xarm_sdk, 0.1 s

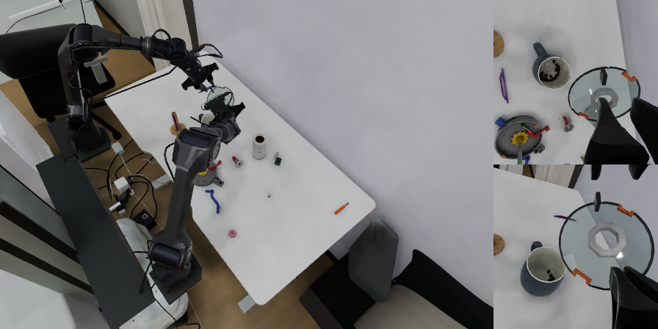R 458 87 214, 48 75 -46, 86 -29 42, 5. L 440 165 280, 45 2 -89, 86 -30 42, 26. Camera -2 -611 1095, 34 43 -84, 78 -62 0
right.set_servo_cartesian([457.6, 86.7, 214.1, 137.7, -51.7, 106.7])
right.set_gripper_position(42)
left.set_servo_cartesian([440.2, 165.4, 280.4, 154.7, -8.6, 75.0])
left.set_gripper_position(225)

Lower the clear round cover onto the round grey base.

right.set_servo_cartesian([458.0, 87.0, 215.0, 137.3, -51.6, 107.1])
right.set_gripper_position(0)
left.set_servo_cartesian([445.3, 173.0, 270.2, 154.7, -8.5, 75.4])
left.set_gripper_position(234)
